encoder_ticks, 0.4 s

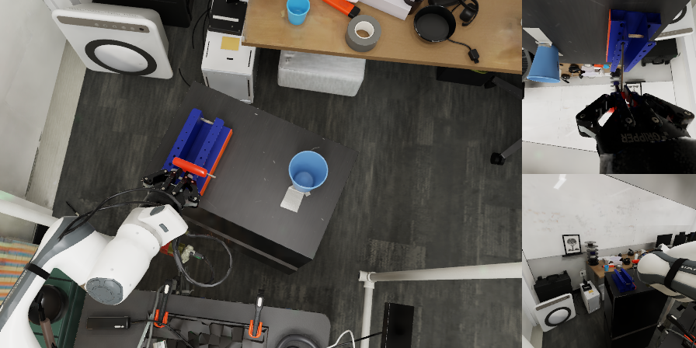R joints 127 82 -70 -150 135 162 -36, 478 123 185, 82 -18 -54, 22 98 0, 16. Camera 244 -86 1257, 23 4 -97, 16 -99 0
3497,2980,1250,340,3581,3894,1636,16

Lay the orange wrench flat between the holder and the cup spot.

3522,2879,1176,309,3491,3931,1620,0
